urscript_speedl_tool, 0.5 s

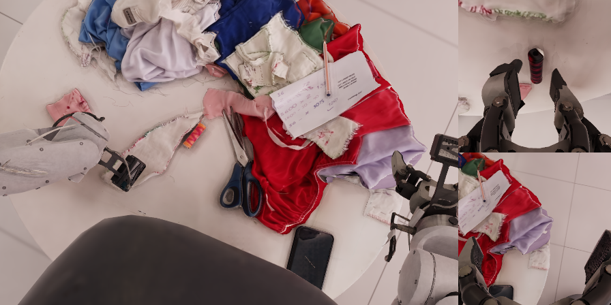R 332 829 136, 22 59 77, 96 -2 -27, 121. L -307 1085 198, -21 97 14, -55 0 -83, 30. Camera 1118, 0 98 18, 100 0 0

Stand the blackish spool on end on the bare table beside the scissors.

speedl(in_tool([0.000, 0.000, 0.000, 0.00, 0.00, 0.00]), a=5) # right
rq_move(0) # right
speedl(in_tool([0.012, -0.001, 0.021, 0.00, 0.00, 0.00]), a=5) # left
rq_move(194) # left
